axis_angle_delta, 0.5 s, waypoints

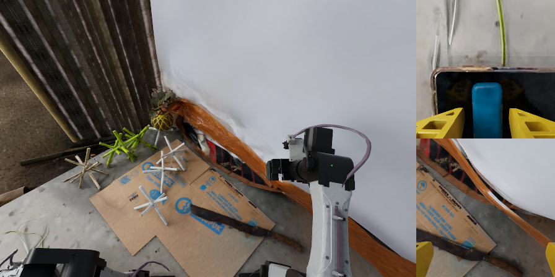R 278 -260 319, 49 -3 -87, -2 -100 2, 94. L 21 538 38, 19 16 -97, 66 -75 1, 36. Camera -57 23 887, 64 -4 -77, -3 -100 3

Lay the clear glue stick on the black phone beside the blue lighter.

right position: 0.0 0.0 0.0
left position: 0.1 0.2 5.7; rotation: 0.82 -0.13 0.57 0.2; gripper: 3.7
